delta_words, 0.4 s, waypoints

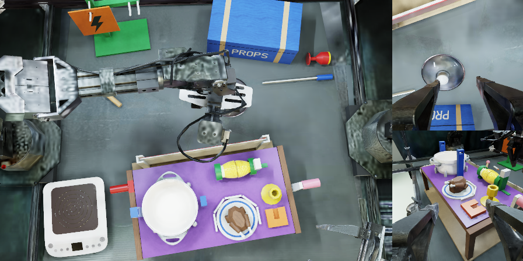R 233 746 -73, -94 9 32, 32 -1 95, 63. L 40 817 239, 1 100 -2, -99 1 12, 50. Camera 949, -1 98 21, 100 1 0

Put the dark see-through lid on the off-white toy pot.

R tipaway 0 open 1 L right 44 down 70 away 58 tipaway 1 ccw 7 tipleft 1 open 1
